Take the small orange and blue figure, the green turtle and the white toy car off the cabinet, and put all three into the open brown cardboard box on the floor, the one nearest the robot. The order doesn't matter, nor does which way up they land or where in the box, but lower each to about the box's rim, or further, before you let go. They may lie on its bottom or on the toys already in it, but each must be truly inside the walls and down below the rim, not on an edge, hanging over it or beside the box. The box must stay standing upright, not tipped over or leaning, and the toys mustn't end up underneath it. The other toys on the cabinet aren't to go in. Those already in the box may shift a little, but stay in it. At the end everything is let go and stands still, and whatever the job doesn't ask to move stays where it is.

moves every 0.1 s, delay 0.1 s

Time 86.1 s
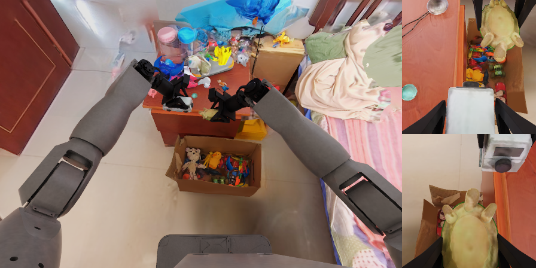C562 R511668359433574507509499600051e601627260 L487664370567574493490499401051e420617271 E500562

R513517479500501501490 L497510475500499499490
R512518479500501502490 L500515470500498499490
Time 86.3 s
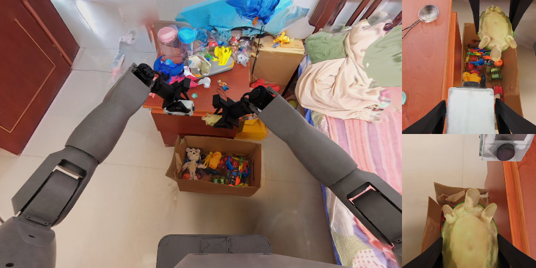C562 R514671354433573507510499600051e604628255 L488663366568573493490500400051e416619266 E500562

R513518476500501503490 L504514463500498498490
R510516481 L501514472
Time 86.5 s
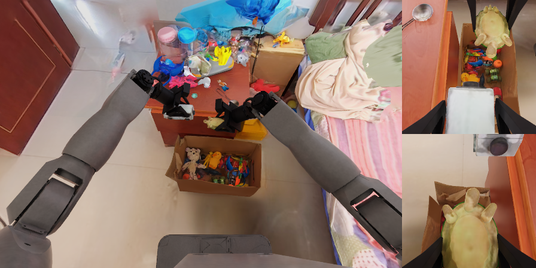C562 R516674351431572508510499599051e606630252 L488665360569572495492501400051e414621262 E500562

R511521486499504500490 L501521478499496501490
R510524489500507500490 L503527481500493501490
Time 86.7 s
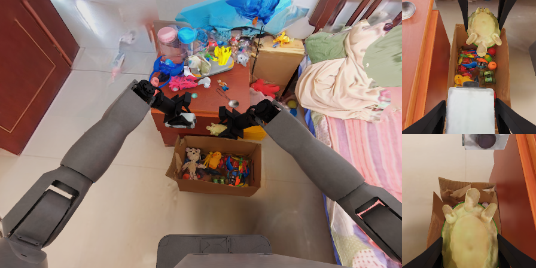C562 R519678347431572508512500599051e608631247 L489669354570571494493499400051e412623256 E500562

R511527487500508499490 L506530478500493501490
R507522486499504499490 L503523482499496501490
